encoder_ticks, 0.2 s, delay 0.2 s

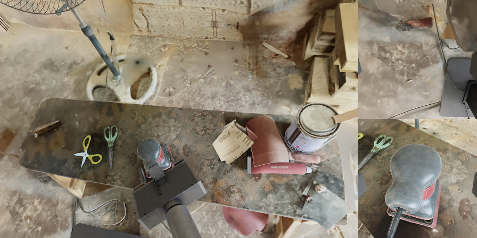R joints 94 -74 -80 -107 58 69 -44, 454 -264 156, 66 56 -50, 65 -76 0, 80. L joints -116 -87 104 -110 -12 135 -22, 454 432 155, -1 1 -100, 4 -100 -1, 80. Camera 315 -461 727, 43 24 -87, 18 -97 -18
3119,1209,1142,827,2705,2832,1548,80,723,1061,3233,802,1907,3579,1798,80

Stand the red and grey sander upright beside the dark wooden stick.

3121,1198,1130,845,2692,2812,1535,80,723,1061,3233,802,1907,3579,1798,80
